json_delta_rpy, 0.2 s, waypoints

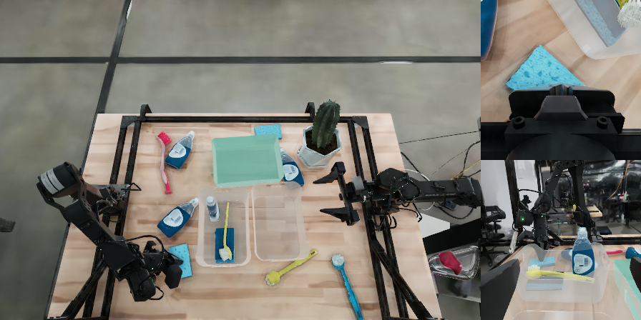R -23 -215 211, -11 99 3, 99 12 -4, 80. L -182 214 20, 13 -61 -78, -58 -69 44, 0. Camera -297 13 1043, 42 0 -91, 0 -100 0

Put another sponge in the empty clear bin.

{"right": {"position": {"x": 0.0, "y": 0.0, "z": -0.1}}, "left": {"position": {"x": -10.3, "y": 12.3, "z": -1.0}, "rotation": {"roll": 0.7, "pitch": 0.0, "yaw": 1.1}}}
